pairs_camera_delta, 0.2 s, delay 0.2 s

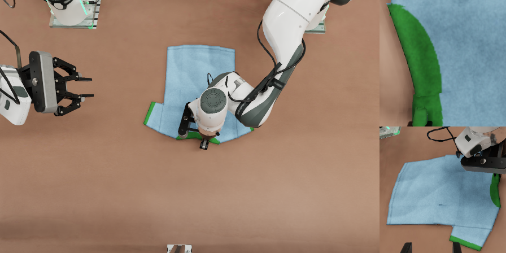R -266 -101 719, 59 -9 80, 9 99 5, 39. L 63 44 1057, -1 31 95, 27 -91 31, 12. Camera 1040, 0 -32 -95

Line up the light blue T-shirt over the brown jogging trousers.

R: position x=+0 y=+0 z=+0 grip=-1 | L: position x=-3 y=+17 z=-7 rotation rx=-0.1 ry=-0.3 rz=+0.2 grip=-12
